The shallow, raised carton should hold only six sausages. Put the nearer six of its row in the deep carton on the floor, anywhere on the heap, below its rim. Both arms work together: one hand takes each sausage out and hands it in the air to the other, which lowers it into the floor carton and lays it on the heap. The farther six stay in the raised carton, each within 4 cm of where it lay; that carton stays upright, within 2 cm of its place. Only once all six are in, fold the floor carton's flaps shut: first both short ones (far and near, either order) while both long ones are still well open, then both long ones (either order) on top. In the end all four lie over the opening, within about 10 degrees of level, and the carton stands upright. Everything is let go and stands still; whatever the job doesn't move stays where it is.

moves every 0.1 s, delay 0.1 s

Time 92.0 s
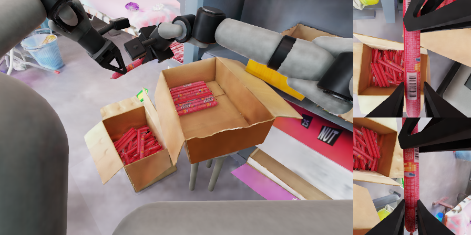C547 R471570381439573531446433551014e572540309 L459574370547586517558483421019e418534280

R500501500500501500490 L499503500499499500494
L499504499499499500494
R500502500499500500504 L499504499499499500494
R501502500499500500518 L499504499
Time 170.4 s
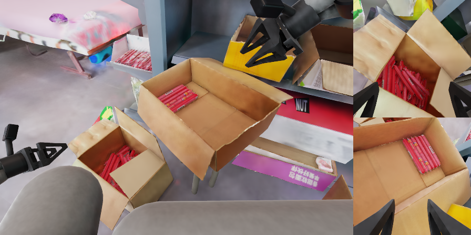C546 R538555348440578519486466593039e613513259 L402624331550542576578440482085e436603233

L490515512497488487500
L489516514497487486500
L488514514498487487500
L488515514498487486500
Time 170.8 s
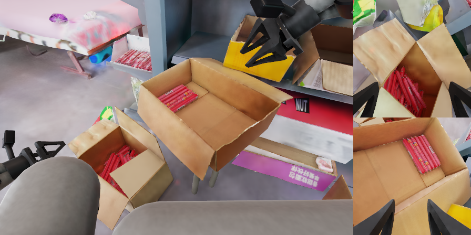C546 R538555348440578519486466593039e613513259 L397630334543538582569428497085e438604241

L487516514498487486500
L489522516498489488500
L490528517498490490500
L494522512499494494500
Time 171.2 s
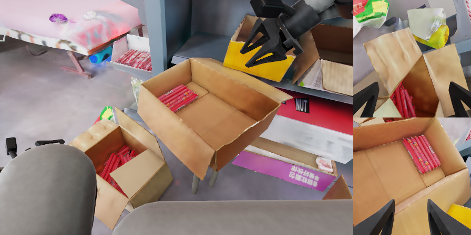C546 R538555348440578519486466593039e613513259 L392637340536533587553416510085e440605251

L499525512
L498530513
L499527510
L501516516
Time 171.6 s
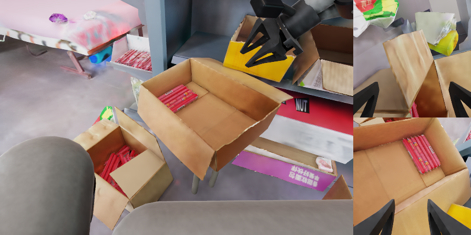C546 R538555348440578519486466593039e613513259 L392649344534532588548413513085e440603257

L503509526
L508506534
L509505533
L506488526498501502500
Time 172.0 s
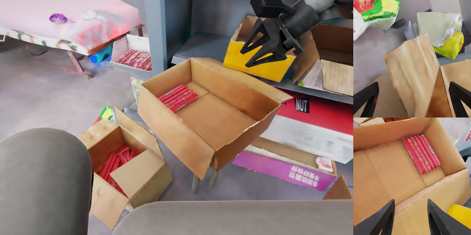C546 R538555348440578519486466593039e613513259 L394653353534532589549414512085e439600264

L502472519496502503500
L502459510495504505500
L504455503495504506500
L513457496495505506500
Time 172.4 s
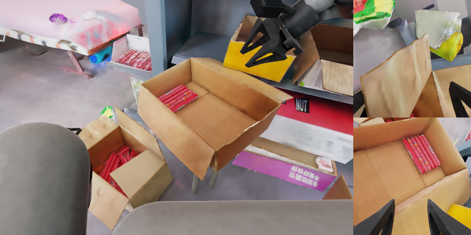C546 R538555348440578519486466593039e613513259 L396642359536540584553417516085e439599267

L521466489493505506500
L527479484492506505500
L530488481492505504500
L522496484494504503500
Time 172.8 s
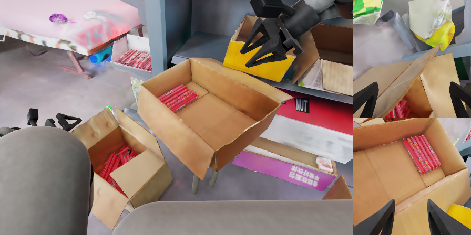C546 R538555348440578519486466593039e613513259 L404628356538551577562424519086e441601264

L526502484494504503500
L528507479492505504500
L523508481493505504500
L521515481493505504500
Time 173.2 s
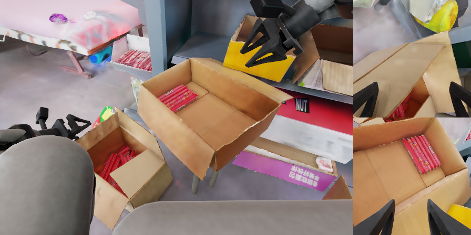C546 R538555348440578519486466593039e613513259 L415626350539558571567429522086e441604257

L524520480491506506500
L518517485493504503500
L513518488494503503500
L513520488494504504500
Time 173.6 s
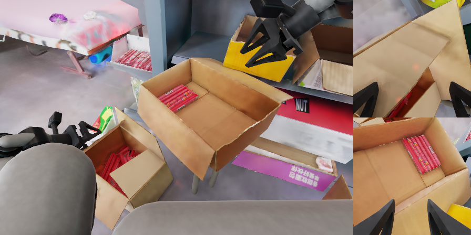C546 R538555348440578519486466593039e613513259 L423631344540566563572435524086e442606252

L512518489495504503500
L507519490495503502500
L505520492495502503500
L504518493496501503500
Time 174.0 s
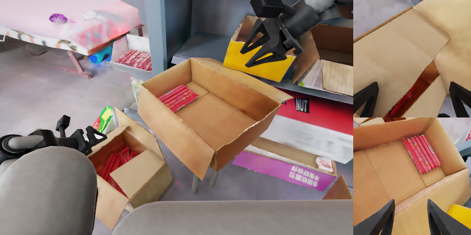C546 R538555348440578519486466593039e613513259 L427636342541571557575438523086e442606249

L502517493497501502500e494500489
L501516495e491498489
L500514495
L499514495
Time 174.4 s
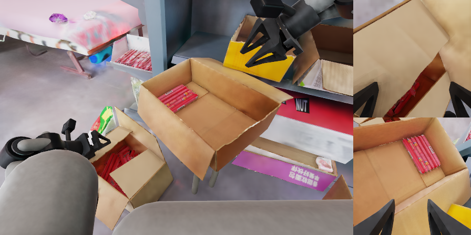C546 R538555348440578519486466593039e613513259 L429640340540573555577440523086e440606247

L499513495
L500513495
L500514495
L500515496e492497492
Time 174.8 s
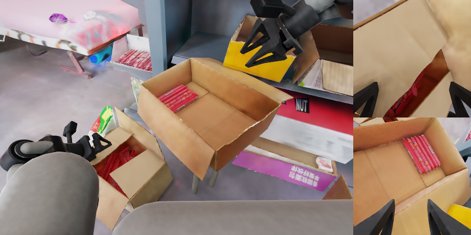C546 R538555348440578519486466593039e613513259 L429642340540573555577440523086e439606245

L500514496e491497492
L499510495
L498508496
L498507496
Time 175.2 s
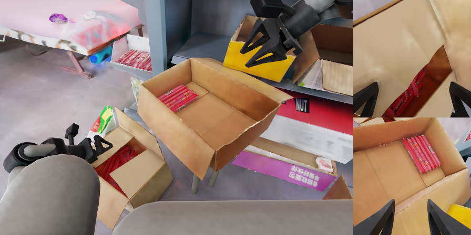C546 R538555348440578519486466593039e613513259 L429644340540573555577440523086e438605243

L499507497
L498506497
L498506497
L499505497
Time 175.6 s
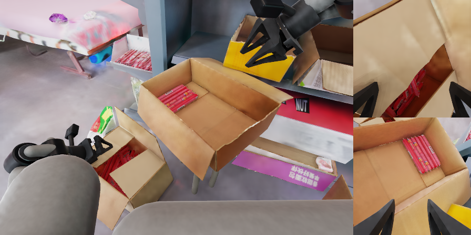C546 R538555348440578519486466593039e613513259 L429645339540573555577440523086e437605243

L500504499
L500503499
hold
hold
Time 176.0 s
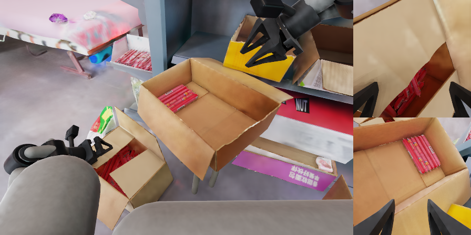C546 R538555348440578519486466593039e613513259 L429646339540574554577440524086e438605242

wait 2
L500489505
L500477510
L502458519
L501445527
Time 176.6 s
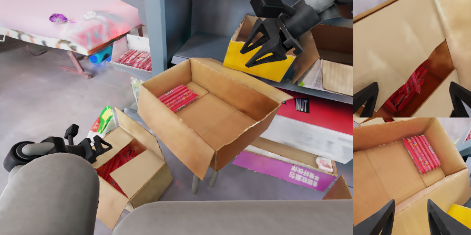C546 R538555348440578519486466593039e613513259 L429642339539576552578443526086e439605246

L504444536505504501500
L502463522500502502500
R499495499 L501457525500502505500
R499496499 L501467530499505510500
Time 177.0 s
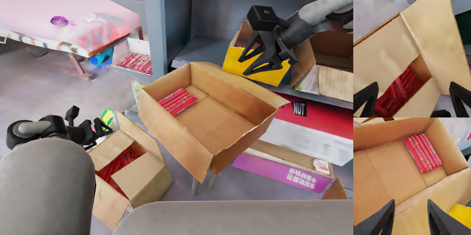C546 R543558343440578519487467593039e617513254 L435630344540576552579443522086e444601253

L506473540499510514500
R500505500 L501481529501507510500
R501507500 L497489526501506511500
R501505500 L499496530499508514500
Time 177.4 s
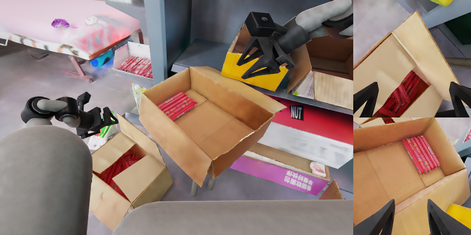C546 R540558349440578519487467593039e615510261 L434626362533582546589456515086e436591269

L504493538500512516500
L498484543502511517500
L498488542502509515500e496461536
L503493542502508512500e506464537
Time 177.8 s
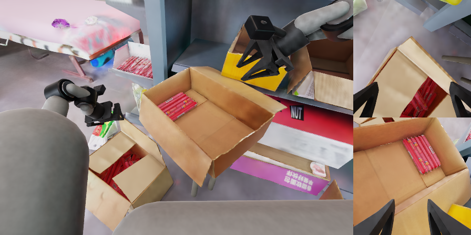C546 R540559349440577519486466593039e615510261 L436629374520590539597477502086e430579279

L504493531502505507500
L510501526502503502500
L508513526
L509511518
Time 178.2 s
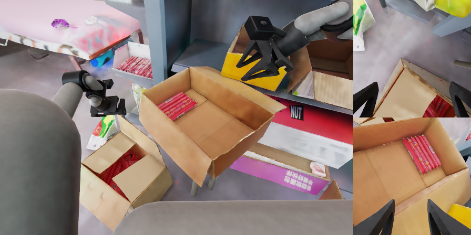C546 R540559349440577519486466593039e615510261 L435632384513592538599487497086e432570288

L507510509
L499513507503502499500
L488508492502503500500
L484496481501505501500
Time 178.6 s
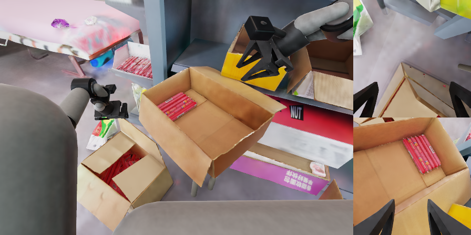C546 R540559349440577519486466593039e615510261 L435639386514591539599487495086e434569291

L480493479500503501500
L475501475499503502500
L476508472500505501500
L480508477500505501500
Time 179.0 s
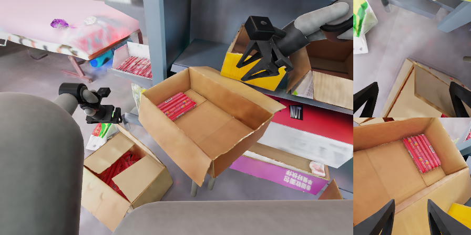C546 R540559349440577519486466593039e615510261 L429638379515591540599489488086e427569283

L481511481500505502500
L485513485501506502500
L484517484501506502500
L484519484500506502500
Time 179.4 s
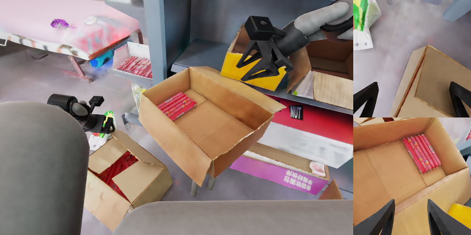C546 R540559349440577519486466593039e615510261 L422644371516590540598491481086e421568276

L491512490500504502500
L493511493500503501500
L495510496500503501500
L495511495
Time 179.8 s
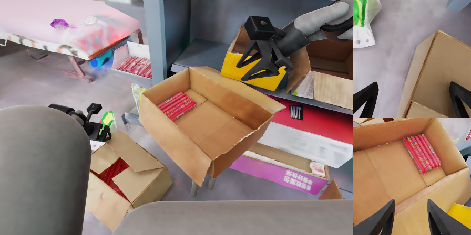C546 R540559349440577519486466593039e615510261 L418649368516590540597493476086e420568273

L496509496500502501500
L498508498
L499508497
L499506498
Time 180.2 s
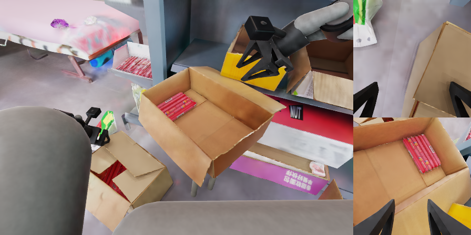C546 R540559349440577519486466593039e615510261 L416653367515591540596495474086e420569273

L500507498
L501507498
L501508498
L502505498
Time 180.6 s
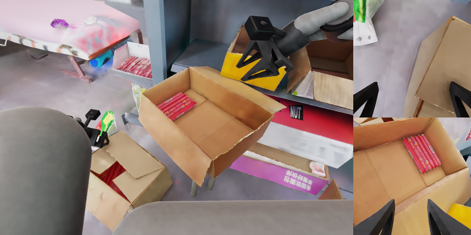C546 R540559349440577519486466593039e615510261 L415655366515591540597495474086e420570273

L503503499
L503502499
L503502499
L503502499
L503502499
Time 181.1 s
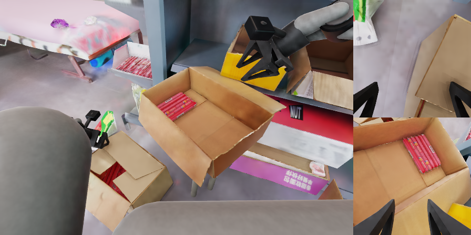C546 R540559349440577519486466593039e615510261 L415656366515591540597496474086e421570273

L503501499
L503500499
L503500499
L503500499
hold
L502500500
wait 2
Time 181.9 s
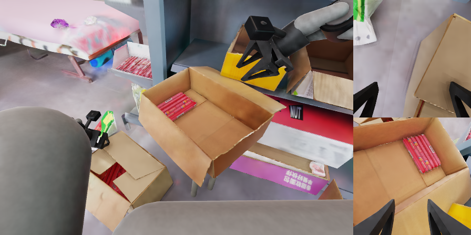C546 R540559349440577519486466593039e615510261 L415656366515591539596495474086e421570273

hold
hold
L498487495
L497476490
L489460481501498499500
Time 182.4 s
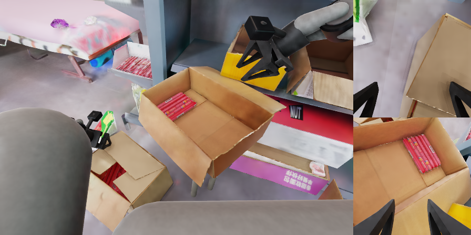C546 R540559349440577519486466593039e615510261 L418656364518590539596492472086e419569271

L478448476502496499500
L477460471502493494500
L482481467502491489500
L487496465503490486500
